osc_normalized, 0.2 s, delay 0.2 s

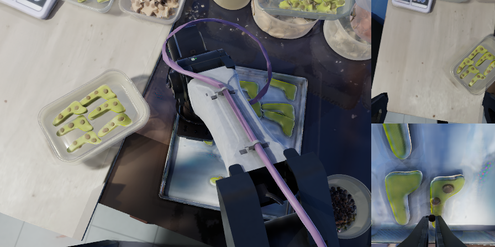R 355 -54 39, -1 1 -100, -100 -5 1, 6. L 278 300 328, 47 2 -88, 2 -100 -1, 90. Camera 156 -74 756, 26 6 -96, 21 -98 0

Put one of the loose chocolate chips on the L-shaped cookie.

[0.002, 0.001, 0.001, 0.000, 0.000, 0.000, 0.95, 0.000, 0.000, 0.000, 0.000, 0.000, 0.000, -1.00]
